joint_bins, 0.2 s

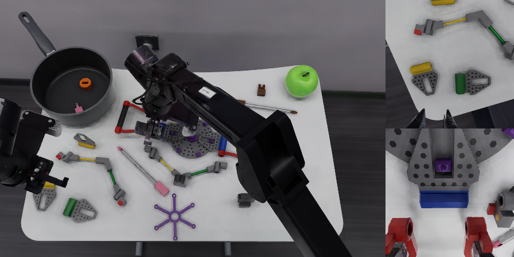R joints 41 151 133 -59 -7 143, 408 74 43, 5 23 -97, -98 21 0, 52. L joints -8 69 49 -54 1 12, 242 269 154, 21 -7 -98, -34 -94 -1, 15. Camera 19 -13 841, 42 -2 -91, 0 -100 2

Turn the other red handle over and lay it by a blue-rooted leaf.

128 128 128 128 128 128 31 128 128 128 128 128 128 42
